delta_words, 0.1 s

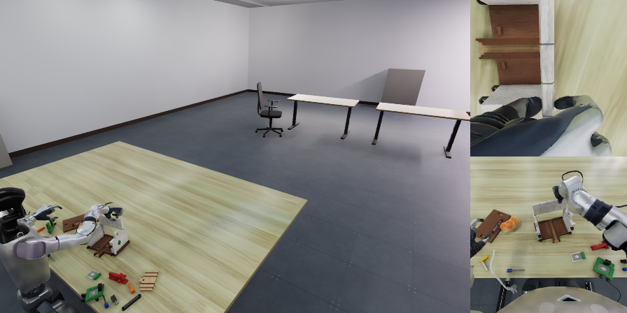R -702 942 1211, -1 100 1, 33 -1 94, 11, tips -6 82 131, -3 108 130, -11 81 86, -26 81 86, -39 85 77. L -1023 894 1207, 62 60 50, 22 -75 63, 44, tips -1 69 136, -1 127 135, 12 82 88, 27 82 88, 40 86 79. Camera 1109, 0 41 91, 100 0 0

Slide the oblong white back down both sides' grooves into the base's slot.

R down 7 away 1 tipaway 0 close 11i500500500 L right 0 tipaway 0 open 1i500500500r500500500
